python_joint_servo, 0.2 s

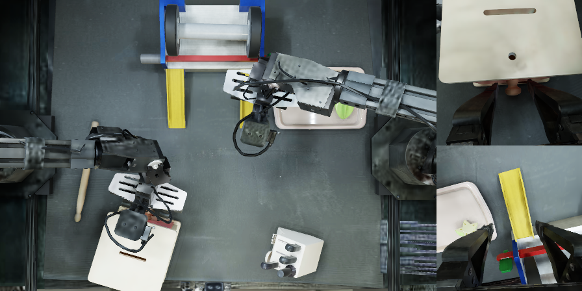R joints -21 12 12 3 64 -99, 131 -92 90, -2 2 -100, 21 98 2, 58. L joints 0 14 26 -41 68 126, -131 145 62, -61 18 -77, 27 96 1, 42. Camera -1 1 854, 3 -1 -100, 1 -100 1
right.servo_j([-0.361, 0.204, 0.216, 0.052, 1.119, -1.722])
right.gripper.move(0.058)
left.servo_j([-0.001, 0.251, 0.451, -0.714, 1.185, 2.200])
left.gripper.move(0.042)

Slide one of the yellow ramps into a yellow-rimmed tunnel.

right.servo_j([-0.343, 0.227, 0.198, 0.038, 1.121, -1.773])
